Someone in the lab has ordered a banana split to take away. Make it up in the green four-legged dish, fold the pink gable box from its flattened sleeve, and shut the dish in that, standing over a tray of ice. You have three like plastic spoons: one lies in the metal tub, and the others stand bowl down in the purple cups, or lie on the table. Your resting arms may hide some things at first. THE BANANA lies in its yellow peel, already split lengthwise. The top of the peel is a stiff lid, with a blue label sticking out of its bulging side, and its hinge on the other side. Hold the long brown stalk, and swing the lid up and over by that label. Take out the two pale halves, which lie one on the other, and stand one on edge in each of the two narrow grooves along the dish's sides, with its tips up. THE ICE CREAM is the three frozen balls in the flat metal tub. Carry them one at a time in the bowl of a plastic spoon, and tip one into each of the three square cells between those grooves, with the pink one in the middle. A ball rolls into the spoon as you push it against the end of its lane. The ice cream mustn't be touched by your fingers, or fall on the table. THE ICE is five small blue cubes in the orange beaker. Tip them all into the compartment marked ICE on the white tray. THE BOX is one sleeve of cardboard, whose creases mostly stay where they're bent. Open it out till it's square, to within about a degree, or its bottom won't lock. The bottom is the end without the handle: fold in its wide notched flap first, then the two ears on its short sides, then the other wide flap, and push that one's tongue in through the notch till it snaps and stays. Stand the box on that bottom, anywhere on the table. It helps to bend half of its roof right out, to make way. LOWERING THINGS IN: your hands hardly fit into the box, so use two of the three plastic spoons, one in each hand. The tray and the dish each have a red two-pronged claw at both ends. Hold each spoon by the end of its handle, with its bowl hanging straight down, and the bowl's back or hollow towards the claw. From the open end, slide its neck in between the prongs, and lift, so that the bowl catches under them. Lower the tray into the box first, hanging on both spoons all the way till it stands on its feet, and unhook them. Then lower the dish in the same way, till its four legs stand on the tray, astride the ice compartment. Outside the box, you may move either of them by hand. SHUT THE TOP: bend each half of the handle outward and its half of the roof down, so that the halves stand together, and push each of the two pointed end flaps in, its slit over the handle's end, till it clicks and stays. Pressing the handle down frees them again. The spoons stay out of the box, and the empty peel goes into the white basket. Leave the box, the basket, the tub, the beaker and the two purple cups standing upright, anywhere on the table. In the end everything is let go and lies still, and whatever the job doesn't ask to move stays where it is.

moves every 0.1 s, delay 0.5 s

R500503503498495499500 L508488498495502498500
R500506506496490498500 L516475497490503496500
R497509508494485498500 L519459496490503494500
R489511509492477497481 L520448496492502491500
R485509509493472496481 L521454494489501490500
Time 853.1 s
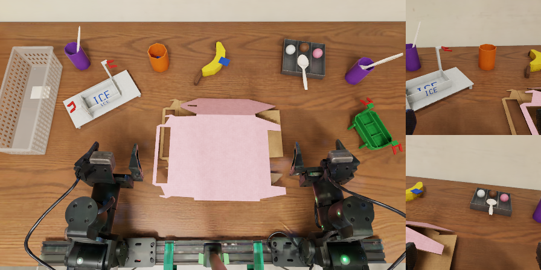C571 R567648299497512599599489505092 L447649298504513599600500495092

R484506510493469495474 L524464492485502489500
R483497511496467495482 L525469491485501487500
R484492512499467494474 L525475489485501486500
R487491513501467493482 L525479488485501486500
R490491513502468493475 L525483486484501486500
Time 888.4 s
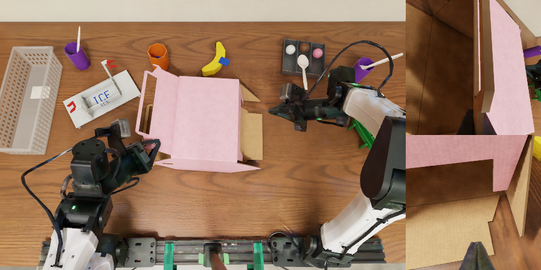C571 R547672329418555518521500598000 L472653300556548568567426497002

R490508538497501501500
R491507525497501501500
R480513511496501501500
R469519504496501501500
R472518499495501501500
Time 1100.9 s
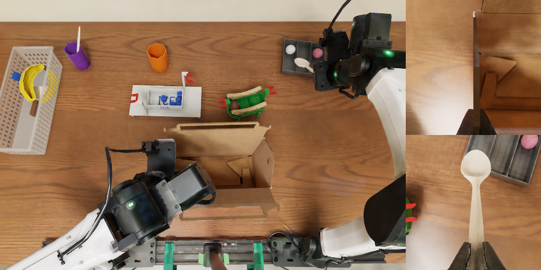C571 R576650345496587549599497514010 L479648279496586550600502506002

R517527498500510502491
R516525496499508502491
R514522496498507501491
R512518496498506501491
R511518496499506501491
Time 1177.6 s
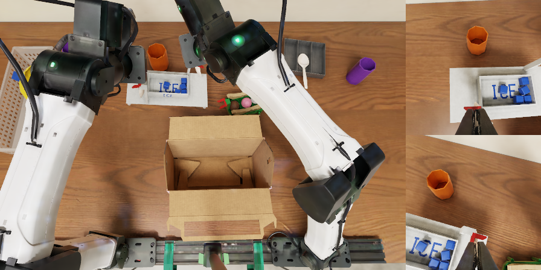C571 R497623350481574564596499530003 L461618336500576565600502498003

R526479485 L522485493501499501497
R525477484501497501498 L521483492502501501497
R526476483501497501498 L521482492502502501497
R525476482501497501498 L521483491502503501497
R524475482502497500498 L521483491502504502497
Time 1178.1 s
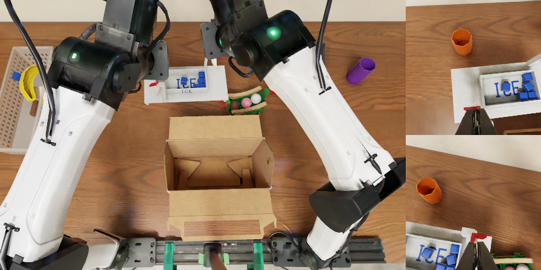C571 R508614350482572567597500526003 L473612334501577564600501497003

R521473479502497500498 L518482487502506502497
R518470475503497500498 L516481484502508502497
R514468470504497501498 L513482478502510502497
R513467467504498501498 L512485473502512501497
R510473461502499501498 L509490464503512501497
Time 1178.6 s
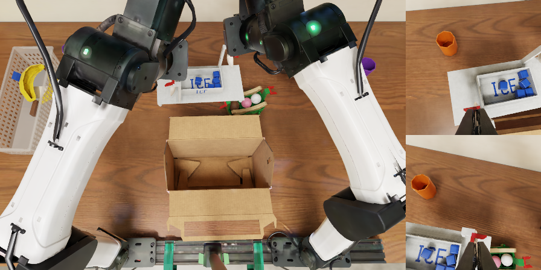C571 R517608347481573566596501527003 L482606330506577564600501491003

R506480460 L506491457505511499497
R502485468502499501498 L503494463504508499497
R502493470500500501498 L501498470504506500497
R502500474498501500498 L502505476502504501497
R502503475497502500498 L502509478501504502497
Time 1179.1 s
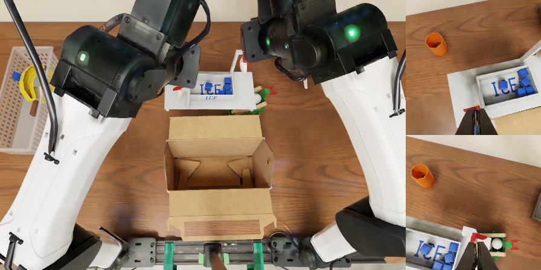C571 R524602337481575564596500529003 L488600322513577563598502478003

R502501480 L500505485502502501497
R502499481 L498503488503501501497
R503499481499501501498 L498503488503501501497
R502499481 L498504488
R502499482 L498503489
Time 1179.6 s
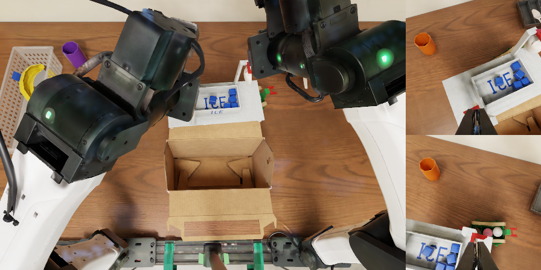C571 R524598328479574564595499532003 L490598309521574564595501468003

R502500484 L497503492502500502497
R502500484498501501498 L497505493
R501501483 L496505491502499501497
R501500484 L497505491
R500497487 L496503494502499501497
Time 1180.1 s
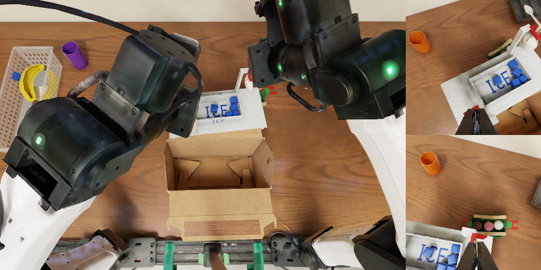C571 R524598324480575563595500531003 L490597305524573565594500465003

R502498488 L497503498502498501497
R502499490 L497505500502498502497
R502500490 L497505500502498502497
R502500490 L497505500502498502497
R502500490 L497503500501498501497
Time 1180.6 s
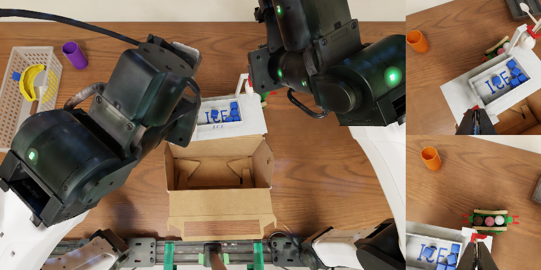C571 R524598321480576562595500531003 L490597302526572565593500463003

R501498492 L497501500
R500499495
R500501498
R500502500
hold
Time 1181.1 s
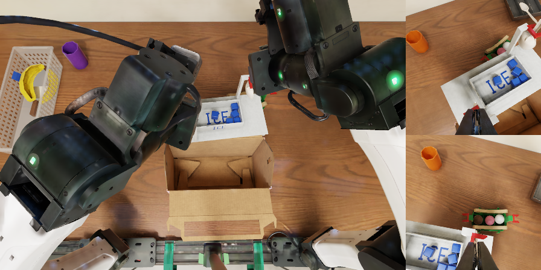C571 R524599321480576562595500531003 L490598301525572565593501463003

hold
hold
R500501497 L501500496
R500501493500498499498 L502500493500499500497
R501501486 L501501487500500500497
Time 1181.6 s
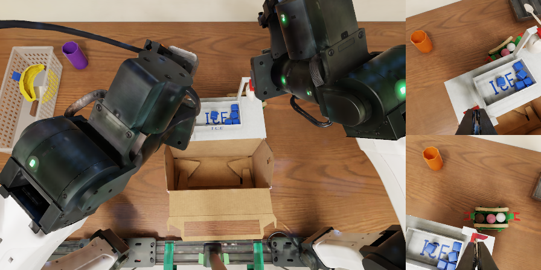C571 R525598319479575562595501530003 L489598302523571566594502465003

R500499480 L500501482500502500497
R499498473 L498501476499504500497
R499499470 L499501472499505500497
R500500469500501502498 L500502470499505500497
R500500471 L500503472499505501497
R500500481 L500503481
R499500485 L499503486499501501497
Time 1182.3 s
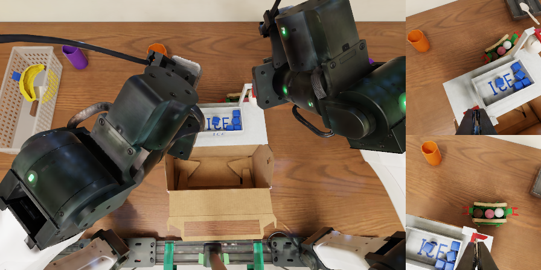C571 R525599314480576562595499531003 L490598297525571566593502463003

R499501487 L500504488499501501497
R498502487 L499504488
R498500491 L498502493
R497500493 L498502494500500501497
R497501493 L498503495
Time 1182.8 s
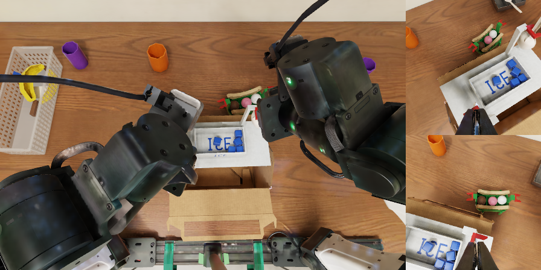C571 R526598302480575563595499532003 L491598285532570564589501454003

R497501492 L498503493500500502497
R497501493 L498503495
R497500494 L498502496500500502497
R497501494 L497503496
R497501496 L497503498
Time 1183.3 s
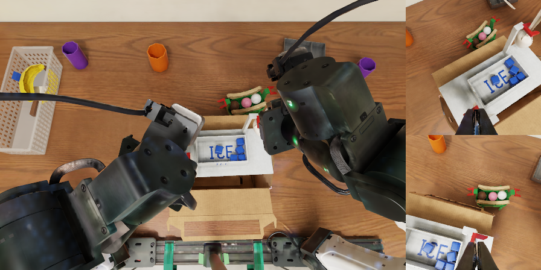C571 R527598297481575563595499531003 L491598280534570562587501451003

R497501498 L497502500
R497500500 L497502502
R496501500 L497502502
R496501500 L497502503
R497501501 L497502503
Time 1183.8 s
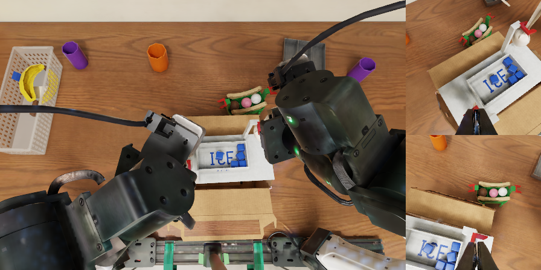C571 R527598294480575563595499531003 L492598277536570562586500449003

R497501501 L498502503
R497500501 L499502503
R498500501 L499502502
R498500501
R498500501
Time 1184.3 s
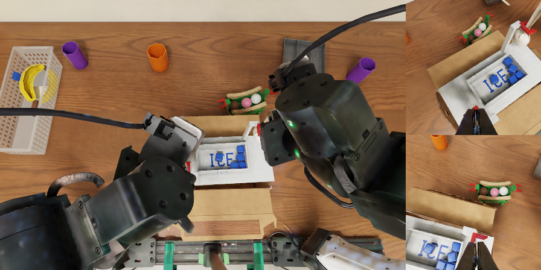C571 R527598294480575563595499531003 L491598277536570562586500450003

hold
hold
hold
hold
R499502501500501500498 L500502500
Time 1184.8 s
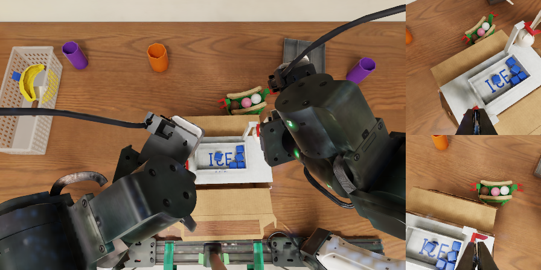C571 R527599294480575563595500531003 L491599278533571562587502451003

R498503501 L500505501
R499508501500502500498 L499510501499498500497
R500512500500503499498 L499511501
R502516499500504499498 L500512501500496498497
R504516498501505500498 L500513502500495497497
R505519498501506501498 L500517502500494497497
R506521498501506501498 L501521501501494497497
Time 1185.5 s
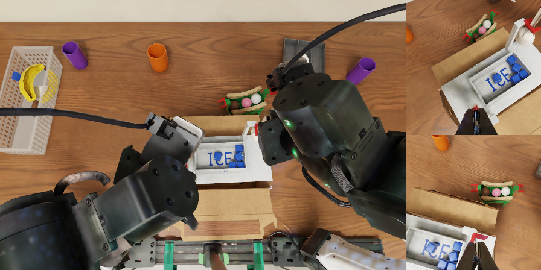C571 R526599294479575563595501531003 L491600278532572562587504451003

R506523498501506501498 L501523501501494497497
R506524498501506500498 L501523501501494497497
R506524497501506500498 L500522501501494497497
R505524498502506501498 L500522501501494497497
R506524498502507501498 L500522501501494497497
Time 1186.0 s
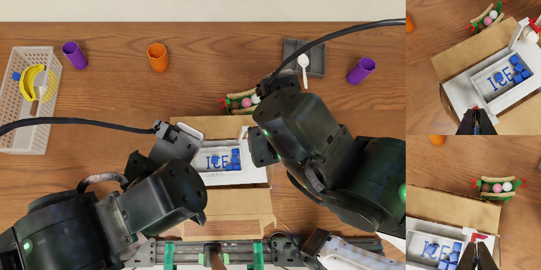C571 R524609295483576562596500527003 L490610278527574562590504456003

R506524498502507501498 L500522502501494497497
R506523499502507501498 L500522502501494497497
R506523500502507501498 L500521502501494497497
R506523500502506500498 L500521501501494497497
R507523499502506500498 L500522501501494496497
